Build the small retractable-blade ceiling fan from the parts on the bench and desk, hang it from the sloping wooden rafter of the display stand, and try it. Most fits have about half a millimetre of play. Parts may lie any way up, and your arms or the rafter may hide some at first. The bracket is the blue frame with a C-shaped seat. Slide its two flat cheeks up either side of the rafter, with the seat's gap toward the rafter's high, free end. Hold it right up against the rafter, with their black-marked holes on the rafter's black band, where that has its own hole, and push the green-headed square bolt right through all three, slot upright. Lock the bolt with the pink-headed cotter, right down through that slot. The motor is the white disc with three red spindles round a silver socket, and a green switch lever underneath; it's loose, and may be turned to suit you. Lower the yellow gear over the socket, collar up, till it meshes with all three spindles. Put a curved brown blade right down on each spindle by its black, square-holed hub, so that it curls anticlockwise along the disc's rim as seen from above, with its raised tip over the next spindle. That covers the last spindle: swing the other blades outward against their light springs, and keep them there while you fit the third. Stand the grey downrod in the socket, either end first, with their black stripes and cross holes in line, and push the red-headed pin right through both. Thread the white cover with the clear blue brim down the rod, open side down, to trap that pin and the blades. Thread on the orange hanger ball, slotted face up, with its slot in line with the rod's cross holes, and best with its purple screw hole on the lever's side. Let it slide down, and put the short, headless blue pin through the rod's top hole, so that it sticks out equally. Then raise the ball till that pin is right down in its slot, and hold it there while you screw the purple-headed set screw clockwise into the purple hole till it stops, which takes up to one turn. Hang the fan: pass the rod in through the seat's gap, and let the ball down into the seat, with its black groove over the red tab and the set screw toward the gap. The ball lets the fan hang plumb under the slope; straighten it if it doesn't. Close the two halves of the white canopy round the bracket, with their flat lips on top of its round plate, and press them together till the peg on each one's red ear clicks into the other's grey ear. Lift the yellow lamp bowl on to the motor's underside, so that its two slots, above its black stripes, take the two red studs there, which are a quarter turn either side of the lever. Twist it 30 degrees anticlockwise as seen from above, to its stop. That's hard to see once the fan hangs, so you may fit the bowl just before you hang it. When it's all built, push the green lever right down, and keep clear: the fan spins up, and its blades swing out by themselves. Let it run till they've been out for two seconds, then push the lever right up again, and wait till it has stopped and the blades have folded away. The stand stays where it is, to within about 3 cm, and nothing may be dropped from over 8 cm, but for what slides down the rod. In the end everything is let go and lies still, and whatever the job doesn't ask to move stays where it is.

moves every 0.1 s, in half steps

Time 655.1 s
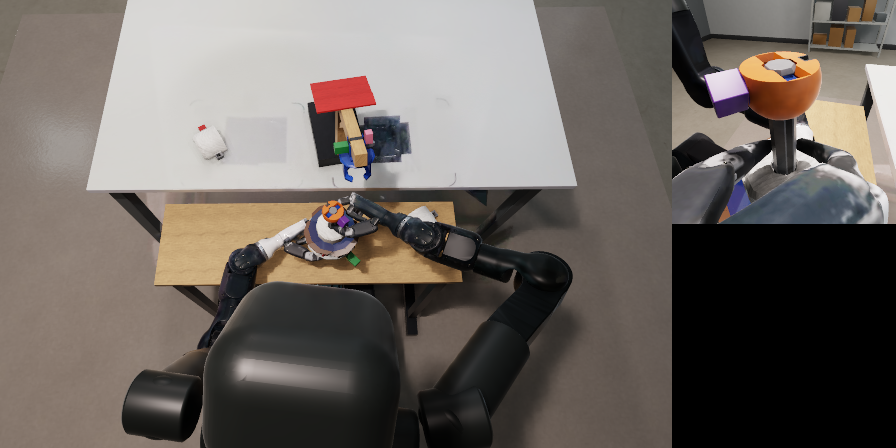C568 R496733346409532475473501596017e595704305 L495771349597505476524497597068e435759278

hold
hold
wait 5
L500500500500506500490
L500498500498510500490
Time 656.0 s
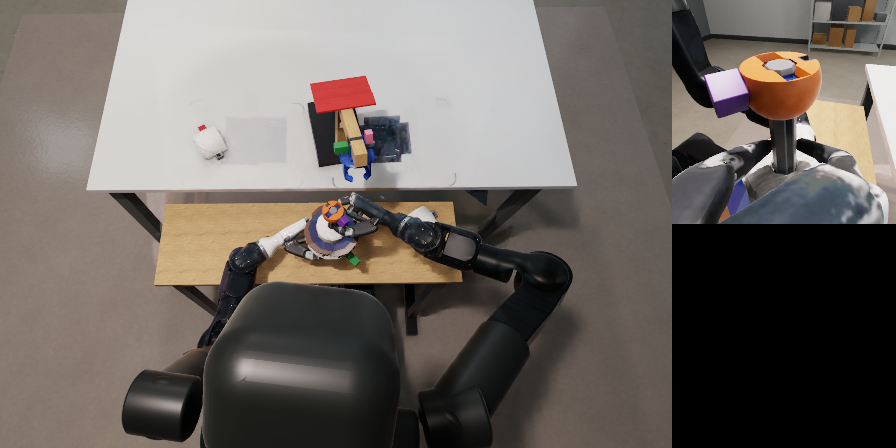C568 R496733346409532475473501596017e595704305 L495770350596506474526496596068e434759279

L500494500500512502490
L498494502500512502490
L498492500500506500490
L498492500
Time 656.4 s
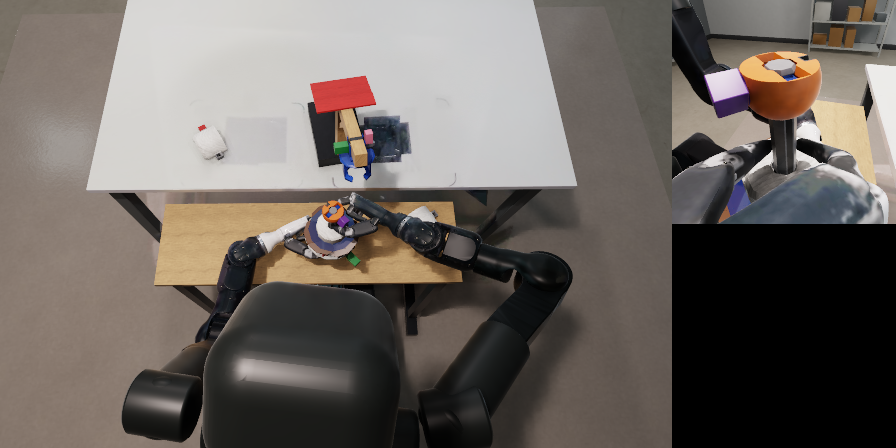C568 R496733346409532475473501596017e595704305 L495769350595507469531496595068e433758283

L498492498
L498490498
L500492496498496498490
L502494496498490498490
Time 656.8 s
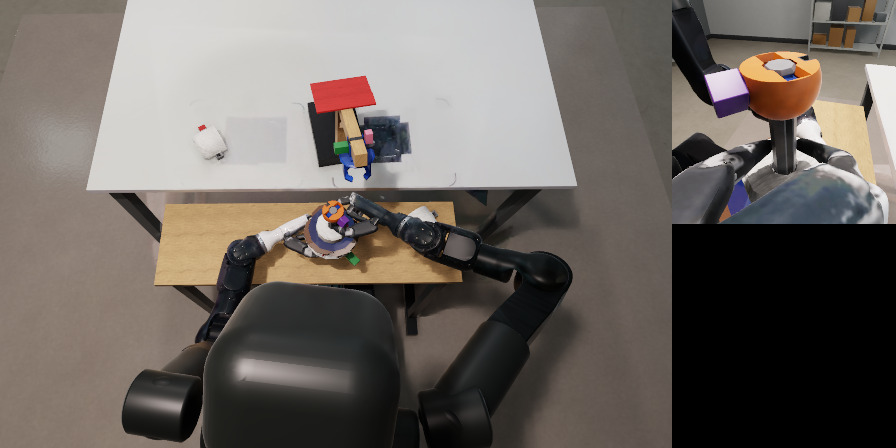C568 R496733347409532475474501596017e595704305 L495767350595507470530496595068e433758282

L502498494498486498490e496512468
L502500492498486498490e498512466
L498500492498488498490
L498500494498486498490
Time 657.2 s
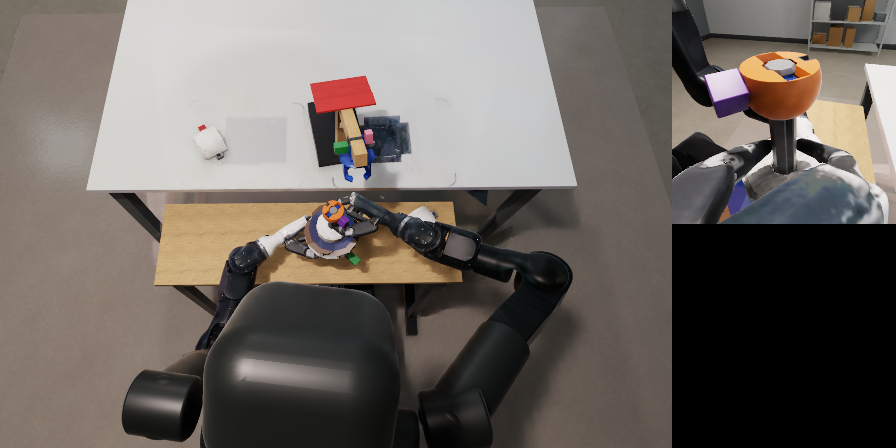C568 R496733347409533475474501596017e595704305 L496766350598506479521496598068e433760277

L498498496500496500490
L498496496500506500490
L498494500498510500490
L498492502500510500490
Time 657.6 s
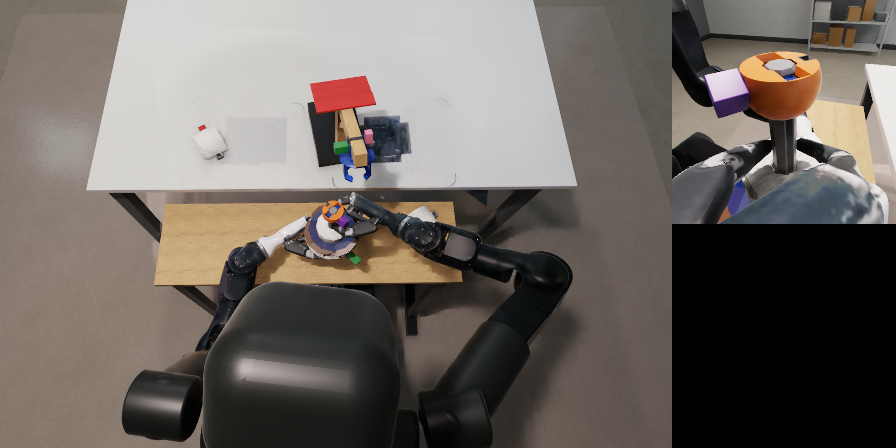C568 R496733347409532475474501596017e595704305 L496765349597506477523496597068e433760277

L496492502
L498492500
L498492496
L498494496
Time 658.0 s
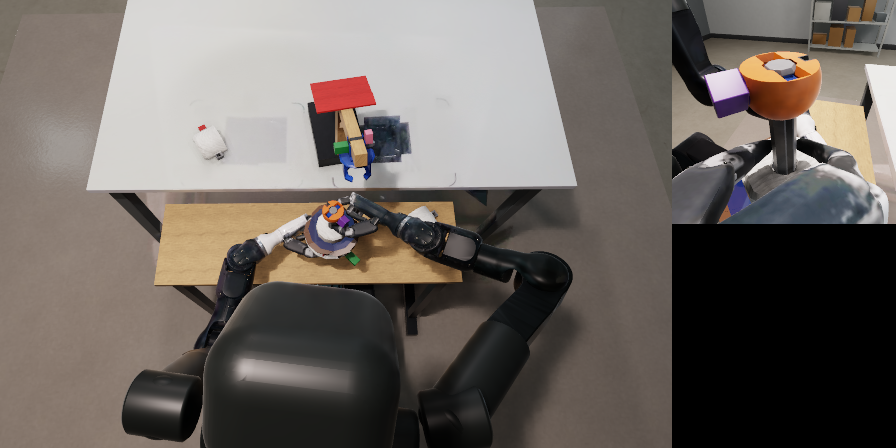C568 R496733347409532475473501596017e595704305 L495764350597507476525496597068e433760278

L500496496
L500496496
L500496496
L500496496
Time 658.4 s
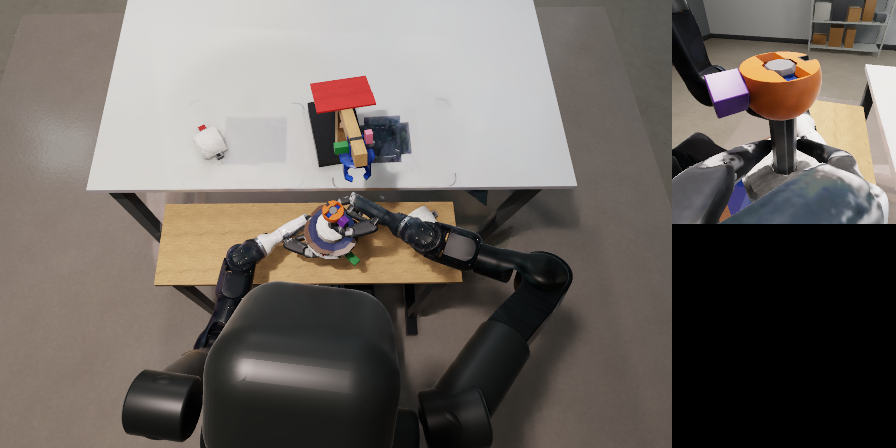C568 R496733347409532475473501596017e595704305 L495764349597507476525497597068e433760278

L500498496
L500498498
hold
L500500500498500498490
L500504502
L500504502500488498490
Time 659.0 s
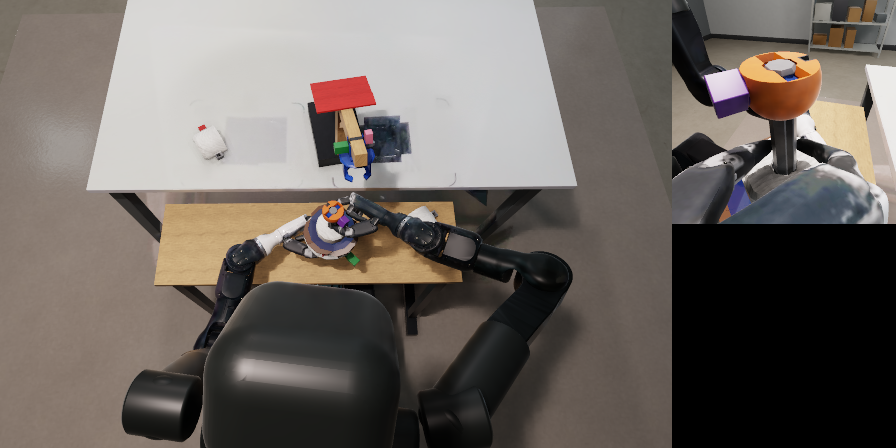C568 R496733346409532475473501596017e595704305 L495764349597506476524497597068e433760277

L500502502500476500490
L502500498500472498490
L502502496500472496490
L504504494500472496490
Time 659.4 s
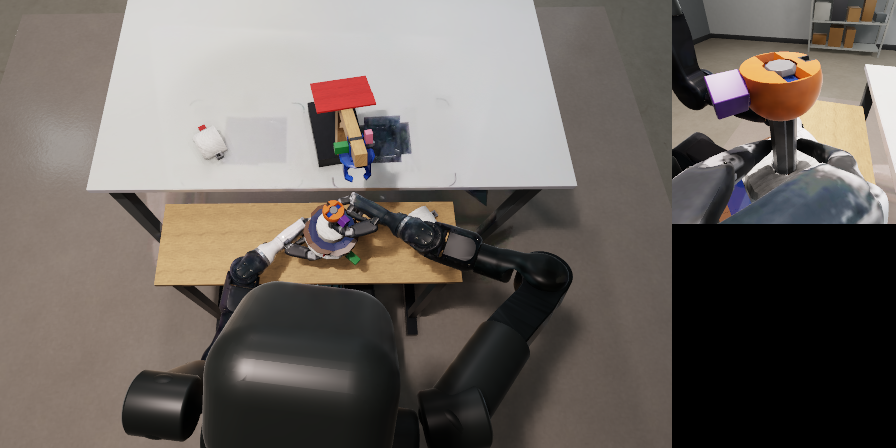C568 R496733347409532475474501596017e595704305 L495764349600506493507495600068e437762269

L506504494500472496490
L504504494498472498490
L504504494498472498490
L504502494500472496490e522502453
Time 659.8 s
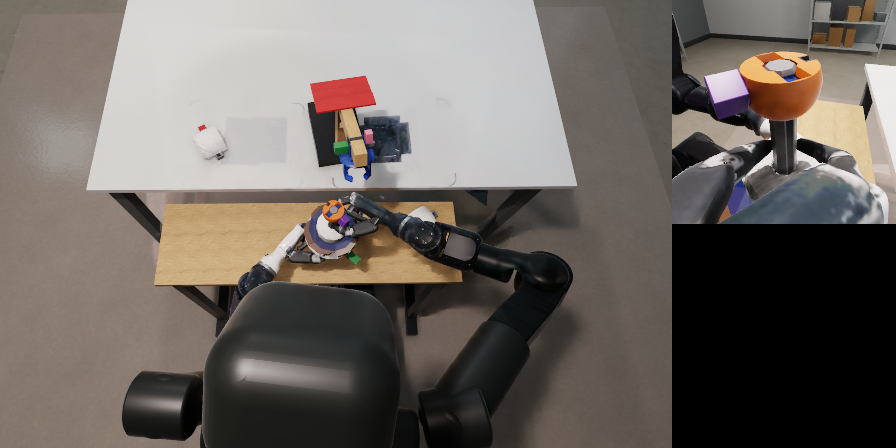C568 R496733347409533475474501596017e595704305 L495764349599505512488495599068e444763259

L504502494500472496490e516502455
L502504494500472498490
L502504494500472500490
L504504494498472498490
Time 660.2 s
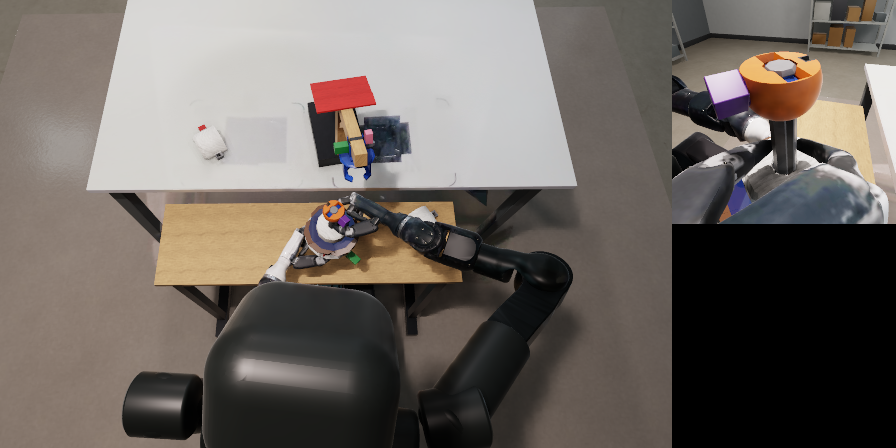C568 R497733347409533475474501596017e595704305 L494764349595504530470493595068e448763252

L504502496498472496490e518496465
L502502496498472496490e510498469
L500504496500474500490
L500508498500494502490
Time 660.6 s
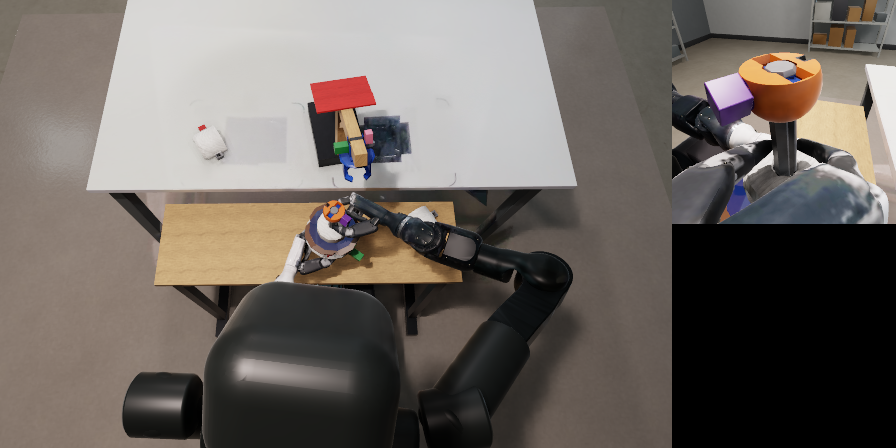C568 R496733346409532475473501596017e595704305 L495764348589503545455495589068e451762247

L502510500500514500490
L498514502502514502490e443510527
R500496502 L492516508502504504490e449508523
R500498502 L494520504500502506490
